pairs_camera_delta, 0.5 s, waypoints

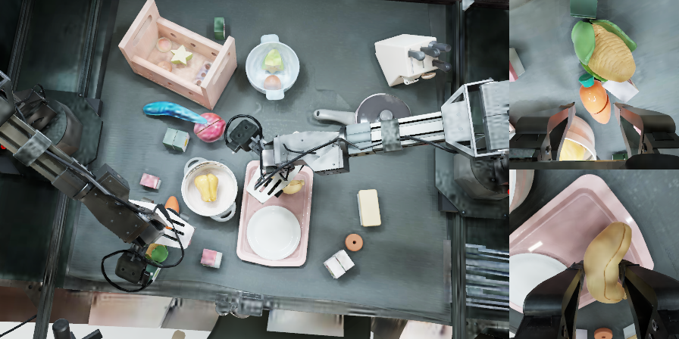R 52 21 905, 0 21 98, 66 -74 16, 30. L -177 99 899, 4 8 100, -93 -37 7, 47. Camera 939, 1 -21 -98

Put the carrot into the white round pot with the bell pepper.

R: position x=-2 y=+9 z=+20 rotation rx=+0.0 ry=+0.0 rz=-0.5 grip=-7 | L: position x=-3 y=-3 z=+19 rotation rx=+0.6 ry=-0.7 rz=-0.3 grip=-2
